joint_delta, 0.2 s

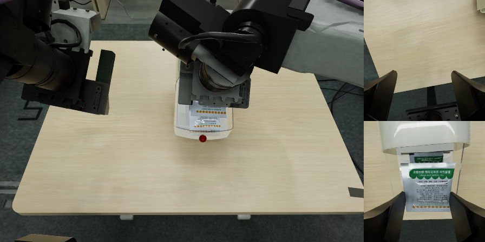R joints 61 117 116 -68 33 58, 279 50 197, 63 0 -78, -6 -100 -4, 63. L joints -5 65 66 -57 3 7, 261 282 208, 55 -10 -83, -22 -97 -3, 84. Camera -42 107 567, 59 -1 -81, -1 -100 1

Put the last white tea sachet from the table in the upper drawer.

R509520543475524494494 L506481479507529512501
